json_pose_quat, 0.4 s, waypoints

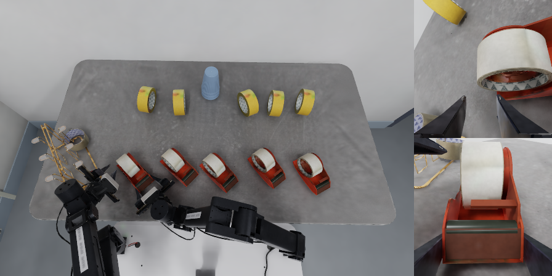R 212 228 26, 69 67 -28, 70 -71 1, 69. L 246 341 94, 84 -14 -53, -51 -52 -68, 28. Camera 0 1 907, 42 -1 -91, 1 -100 1
{"right": {"position": [0.212, 0.228, 0.026], "rotation": [0.222, -0.739, -0.306, -0.558], "gripper": 0.069}, "left": {"position": [0.246, 0.341, 0.094], "rotation": [0.180, -0.747, 0.453, -0.452], "gripper": 0.028}}

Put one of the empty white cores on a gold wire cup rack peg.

{"right": {"gripper": 0.055}, "left": {"position": [0.281, 0.338, 0.072], "rotation": [0.186, -0.746, 0.451, -0.453]}}
